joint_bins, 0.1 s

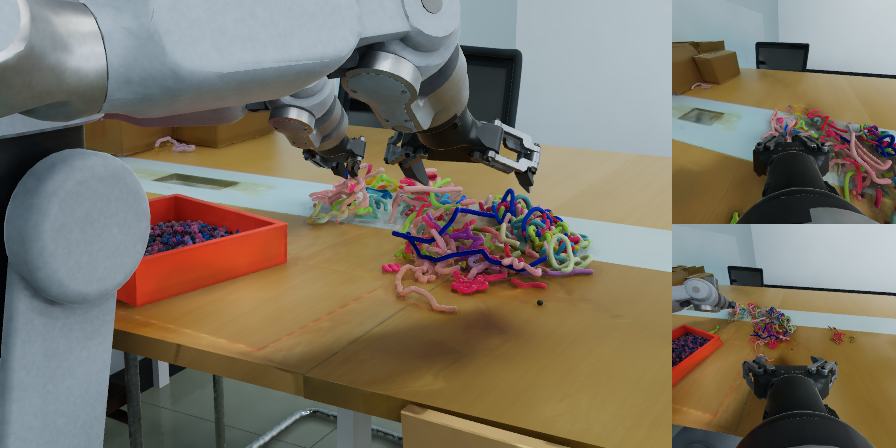R joints -122 73 72 135 19 -33 -37, 295 -353 173, 78 18 -61, 25 -97 3, 102. L joints 39 -83 17 -74 -57 14 -70, 656 87 57, 77 30 -56, 37 -93 0, 13. Camera -579 -872 416, 75 60 -27, 62 -78 -1

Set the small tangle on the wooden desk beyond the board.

128 128 128 128 128 128 128 255 127 128 127 123 127 132 124 0
